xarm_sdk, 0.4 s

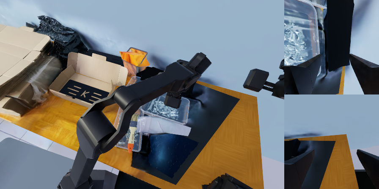R 307 -397 233, 59 -28 -76, -42 -91 1, 86. L 402 -122 113, 56 -11 -82, 78 -26 57, 56. Camera 22 18 617, 54 2 -84, 3 -100 0
right.set_servo_cartesian([306.8, -397.2, 232.6, 179.0, -40.8, -24.3])
right.set_gripper_position(847)
left.set_servo_cartesian([401.5, -121.9, 112.8, 145.2, -3.4, 73.8])
left.set_gripper_position(555)

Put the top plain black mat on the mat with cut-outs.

right.set_servo_cartesian([306.7, -397.0, 232.7, 179.1, -40.8, -24.3])
right.set_gripper_position(850)
left.set_servo_cartesian([421.4, -123.1, 73.2, 145.3, -3.5, 74.0])
left.set_gripper_position(405)
